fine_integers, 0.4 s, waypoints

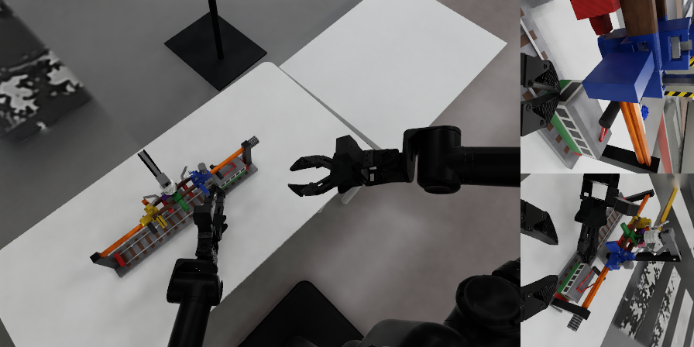R 413 -276 269, 65 50 -57, 61 -79 0, 39. L 602 -134 59, 67 -63 -39, -68 -73 0, 0. Camera 242 6 1053, 28 -27 -92, -69 -72 0
41342,-27628,26942,-24101,-8152,-12620,3886,60229,-13366,5895,21676,-8524,14352,0

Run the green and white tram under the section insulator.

41295,-27636,26934,-24091,-8139,-12606,4000,60127,-13798,6069,21633,-8429,14489,0
